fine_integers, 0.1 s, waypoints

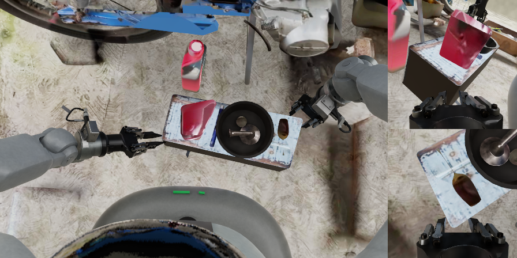R 434 -293 112, -10 22 -97, 63 77 11, 43. L 349 104 110, 24 -83 -50, -85 -43 31, 23. Camera 115 -12 1264, 23 2 -97, 7 -100 0
43374,-29267,11179,-9729,-28009,-2604,4286,34913,10363,10966,19859,-9952,8682,2334

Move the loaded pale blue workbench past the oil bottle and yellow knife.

43364,-25398,12094,-9359,-27795,-3394,3758,35494,8344,13288,19210,-9836,9057,1846
